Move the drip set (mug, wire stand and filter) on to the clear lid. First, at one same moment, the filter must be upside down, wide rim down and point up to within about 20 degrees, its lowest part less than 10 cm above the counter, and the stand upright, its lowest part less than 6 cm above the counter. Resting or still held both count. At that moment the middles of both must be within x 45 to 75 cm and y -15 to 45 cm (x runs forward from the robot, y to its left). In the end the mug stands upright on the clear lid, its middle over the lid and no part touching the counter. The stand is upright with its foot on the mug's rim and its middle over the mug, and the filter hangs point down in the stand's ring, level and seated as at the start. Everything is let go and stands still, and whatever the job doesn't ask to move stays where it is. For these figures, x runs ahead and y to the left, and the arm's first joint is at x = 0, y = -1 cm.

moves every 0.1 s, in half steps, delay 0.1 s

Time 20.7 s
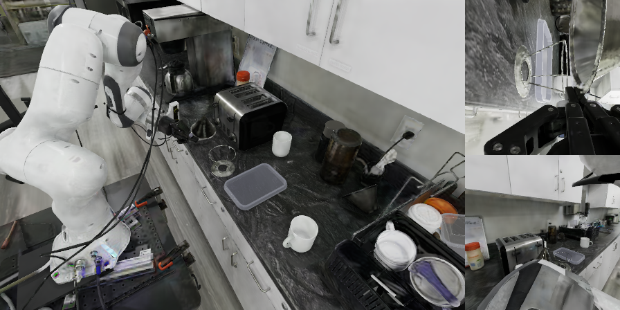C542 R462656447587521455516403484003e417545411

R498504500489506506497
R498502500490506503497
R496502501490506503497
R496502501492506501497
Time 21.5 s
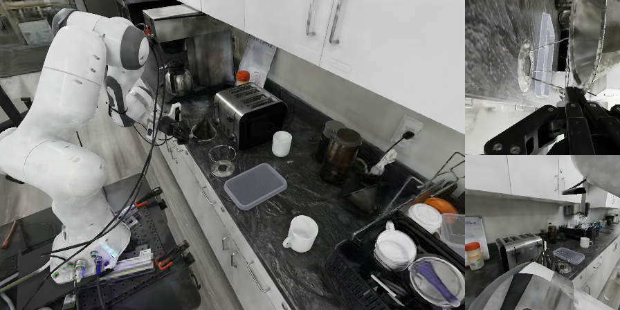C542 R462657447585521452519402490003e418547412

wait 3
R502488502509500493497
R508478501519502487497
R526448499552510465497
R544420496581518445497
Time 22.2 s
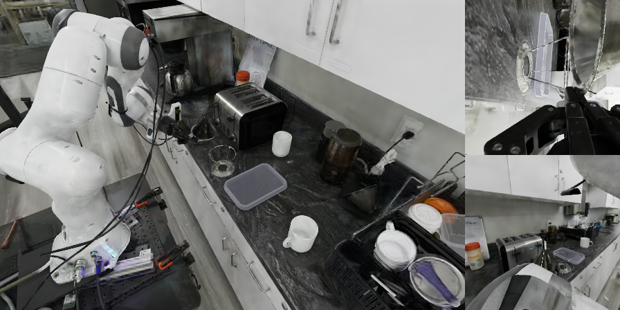C542 R462656448585520451515402485003e418547412

R560418494608522429497
R567428491622522419497
R569454487630520414497
R569476487631518412497
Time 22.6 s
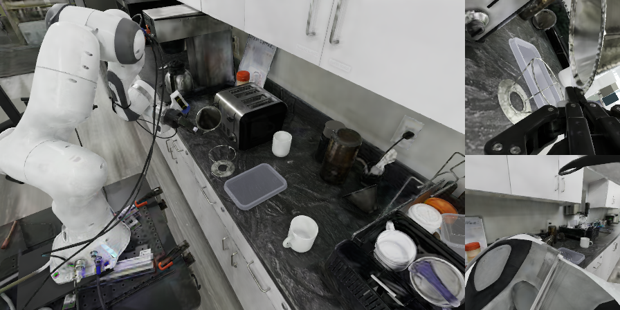C542 R470646448584516449479422441003e417543410

R569492491633514410497
R572498494635510409497
R572502496635508409497
R572504498637506409497
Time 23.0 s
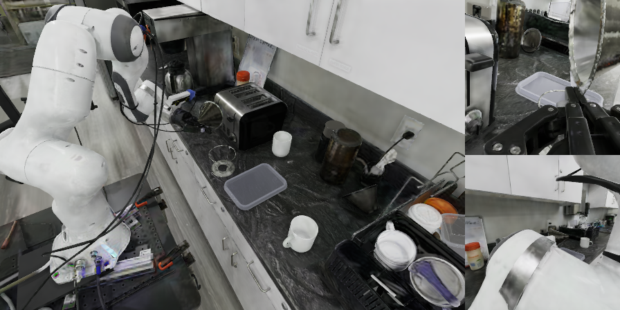C542 R479644446584510447448490415003e417542410

R575506500637504407497
R573508502633502410497
R555510505600498432497
R556510509600496432497
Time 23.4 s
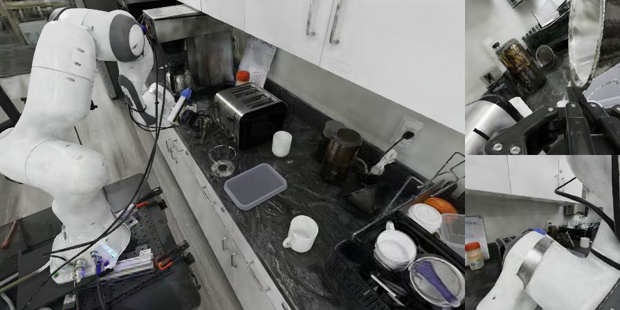C542 R488643444585505448456563436003e418543410

R560508510607496427497
R560508510606496429497
R558510508596494435497
R544530510565494457497
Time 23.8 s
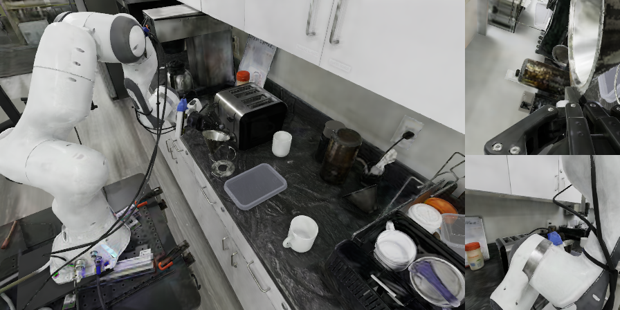C542 R495643443585501448484596477003e418545411

R530550512541492474497
R520576513520492487497
R516594514511492492497
R516584514507492493497
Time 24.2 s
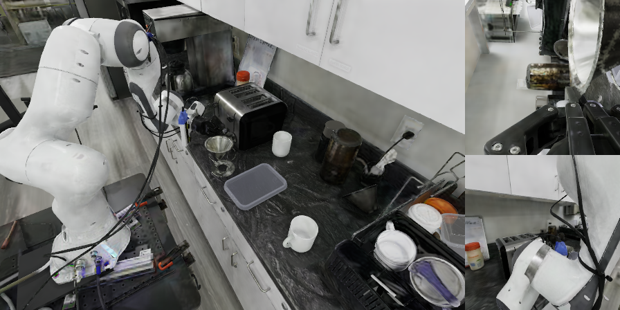C542 R497648443585501448498600497003e419549414

R516568512505492495497
R516544514503492496497
R516526514504492497497
R513524510506494499497
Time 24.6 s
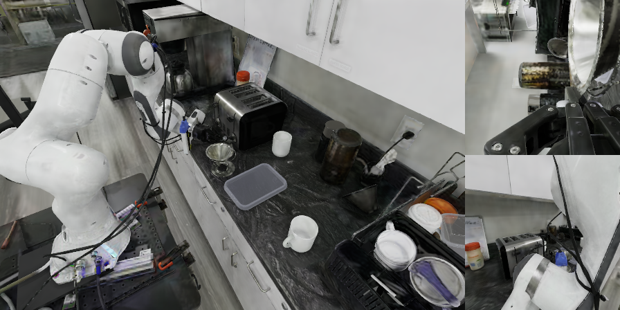C542 R497656443586499448500600498003e420556417

R513518508506494499497
R513514508504494499523
R513512506504494499523
R513512506504494499522
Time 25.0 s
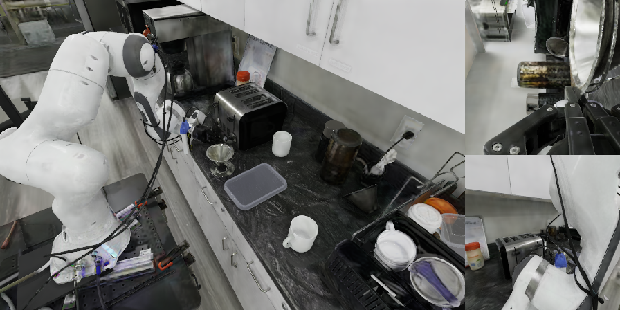C542 R498658444586499448500600498008e420557418

R513512504504494499513
R510508503
R504504501
hold
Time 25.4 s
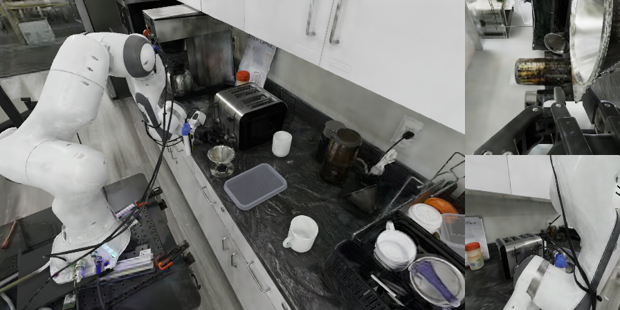C542 R499659445587500450500600500026e420558418

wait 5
R492498503
R487498510
R464498529
R442498548
